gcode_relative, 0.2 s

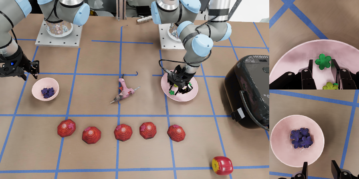R 417 -400 121, 0 0 -100, 18 -98 0, 43. L 428 277 33, 12 -12 -99, -72 -70 0, 34. Camera 857 11 802, -49 7 -87, 2 100 7

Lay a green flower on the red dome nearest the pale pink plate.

T1 G91 G1 X0.0 Y0.0 Z0.0 A0.0 B0.0 C0.0 S43.5
T2 G91 G1 X0.1 Y-0.3 Z-2.1 A0.0 B0.0 C0.0 S34.8
